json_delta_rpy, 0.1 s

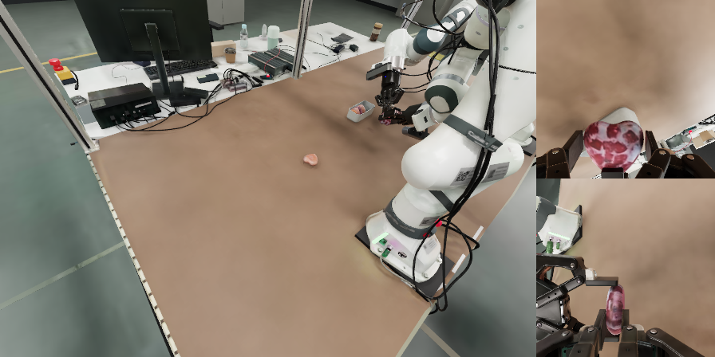R 342 88 134, -52 53 -66, 73 -12 -67, 21. L 321 110 112, 73 -13 -67, 46 82 35, 67. Camera -2 1097 673, 48 -46 -75, -63 -78 8

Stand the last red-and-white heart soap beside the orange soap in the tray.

{"right": {"grip": 0.00}, "left": {"position": {"x": -2.9, "y": 0.4, "z": 2.8}, "grip": 1.00}}
